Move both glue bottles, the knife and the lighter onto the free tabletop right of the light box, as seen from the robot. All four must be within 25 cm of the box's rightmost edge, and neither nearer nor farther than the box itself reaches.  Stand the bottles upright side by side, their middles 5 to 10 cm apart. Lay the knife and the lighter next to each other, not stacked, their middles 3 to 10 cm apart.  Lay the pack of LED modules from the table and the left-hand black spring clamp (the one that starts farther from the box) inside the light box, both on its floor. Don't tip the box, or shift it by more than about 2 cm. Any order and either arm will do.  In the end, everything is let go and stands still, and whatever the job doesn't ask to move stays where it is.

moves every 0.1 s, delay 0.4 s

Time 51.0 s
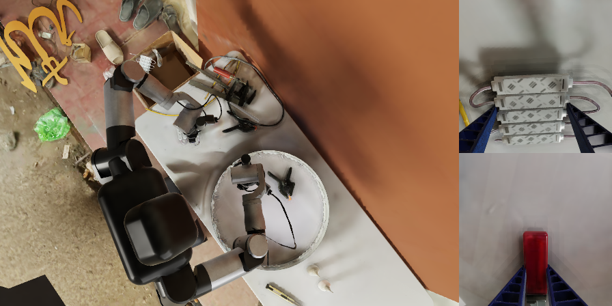C585 R514863253511599492441500419023e511775193 L448864311494600499519500402079e406757337

R505457493 L504467498
R511450480 L511455493
R515448466 L516448488
R521459452500498499490 L527451479501498498490
R523472444 L534456472501494499490
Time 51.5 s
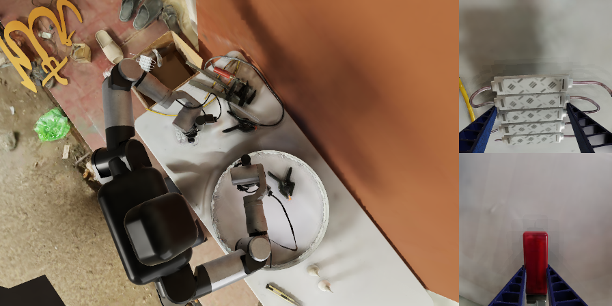C585 R514853250511599491441499419023e514771189 L447856311493600498520500402079e406753337

R524487437500498500490 L540469463500493499490
R524494436 L545479462501491498490e551527491
R524498436500499501490 L545489459500491499490e555528484
R525499436 L546494458500492499490
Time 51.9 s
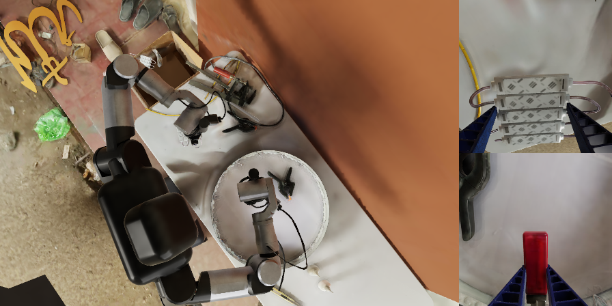C585 R521838235511599492442500418023e520763175 L454839304492600499524500403079e411749337

R525500435500499500490 L545498458500492499490
R524500435 L545499459501492499490
R525500434500500500490 L544499459501492500490
R526499434500500500490 L544499459500492500490e548494464
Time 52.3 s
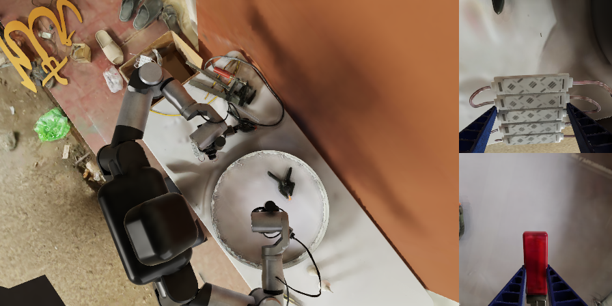C585 R533835205511599492444499417022e518755146 L473832285493600497538500407079e434759331

R526499433500500500490 L545501459501491500490e544490462
R526500434 L546502460501490499490
R527503434500500499490 L542514462501490499490
R527506433e484495484 L539524466501489500490
